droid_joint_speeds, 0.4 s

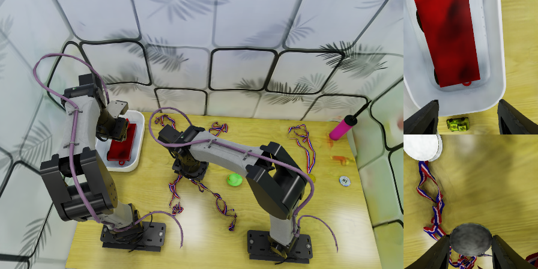R joints 57 110 79 -59 0 73, 193 65 78, 1 1 -100, -28 -96 -1, 35. L joints 20 88 72 -68 4 28, 276 319 159, 12 -3 -99, -14 -99 1, 51. Camera -96 20 879, 49 2 -87, 7 -100 2

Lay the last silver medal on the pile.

[-0.28, 0.60, 0.71, -0.11, 0.00, -0.16, 0.66, 0.00, 0.00, 0.00, 0.00, 0.00, 0.00, 0.42]
